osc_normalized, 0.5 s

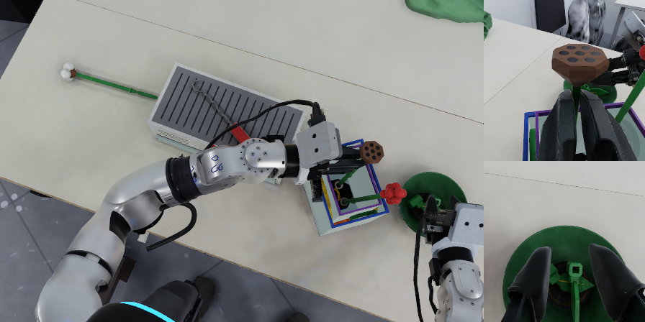R 402 -268 80, 85 29 -44, 32 -95 1, 31. L 375 -109 173, 49 -85 -19, -86 -51 6, 6. Camera 135 -28 827, 24 11 -96, 44 -90 0

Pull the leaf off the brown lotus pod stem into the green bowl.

[0.003, 0.002, 0.042, 0.000, 0.000, 0.000, 0.23, 0.000, 0.000, 0.000, 0.000, 0.000, 0.000, 1.00]
